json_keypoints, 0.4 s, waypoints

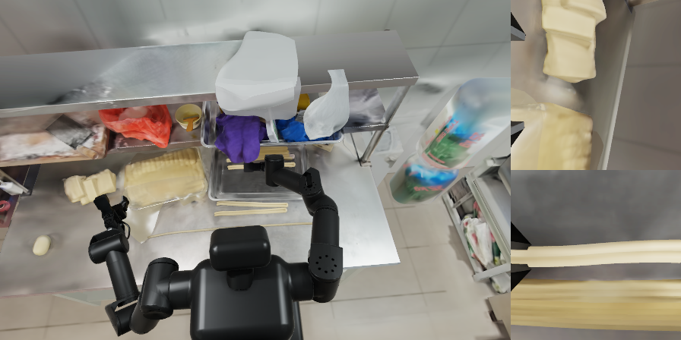R 653 -144 28, 55 -2 -84, 84 -4 55, 13. L 456 565 126, 82 31 -48, 37 -93 2, 73. Camera -159 -40 1373, 51 -2 -86, -6 -100 -1
{"right": {"points": [587.9, -142.3, 128.5, 639.6, -143.6, 18.9, 667.2, -145.1, 37.0]}, "left": {"points": [357.1, 527.5, 182.8, 472.7, 521.7, 126.4, 438.5, 608.7, 124.8]}}

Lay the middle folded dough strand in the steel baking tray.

{"right": {"points": [577.8, -141.9, 133.3, 623.5, -142.8, 19.9, 663.0, -144.8, 45.6]}, "left": {"points": [365.8, 582.6, 177.1, 477.3, 592.3, 116.6, 438.4, 667.4, 116.0]}}
